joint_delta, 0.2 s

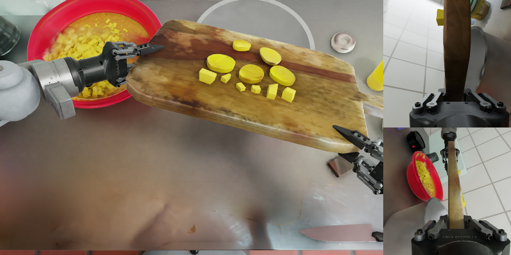R joints -161 40 129 137 30 31 -29, 326 -245 357, 69 69 -22, 41 -12 90, 24. L joints 106 31 -54 -111 -26 -25 -1, 527 74 307, 45 -84 -29, -41 9 -91, 25. Camera 152 1 873, 34 1 -94, 0 -100 -1

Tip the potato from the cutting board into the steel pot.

R545463519478564448418476 L499512481522450489560475
